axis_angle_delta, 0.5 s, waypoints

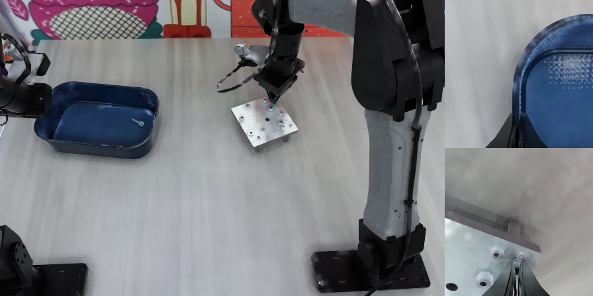R 382 -174 52, -3 -2 -100, 72 -69 -1, 6. L 366 333 51, 45 -11 -89, -13 -99 5, 4. Camera -118 -12 636, 53 -5 -85, -5 -100 3

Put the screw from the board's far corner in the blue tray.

right position: 0.9 0.4 6.1; rotation: 0.39 -0.92 0.01 1.7; gripper: 0.0
left gripper: 0.1
